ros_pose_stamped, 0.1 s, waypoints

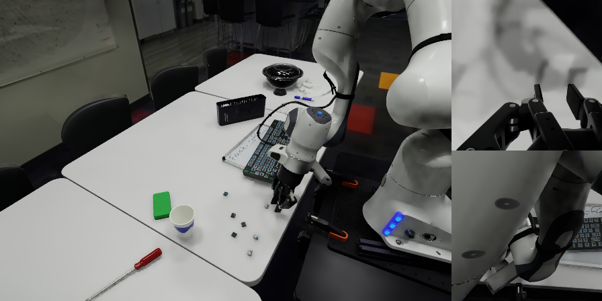R 302 -2 26, 16 19 -97, -64 77 4, 34. Camera 154 567 689, 41 -68 -60, -87 -50 -2
pose: {position: {x: 0.3019, y: -0.0024, z: 0.0257}, orientation: {x: -0.336, y: 0.933, z: 0.062, w: 0.110}}
gripper: {position: 0.0341}

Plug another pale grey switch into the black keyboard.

pose: {position: {x: 0.3196, y: -0.0102, z: 0.0193}, orientation: {x: -0.338, y: 0.933, z: 0.042, w: 0.115}}
gripper: {position: 0.0336}
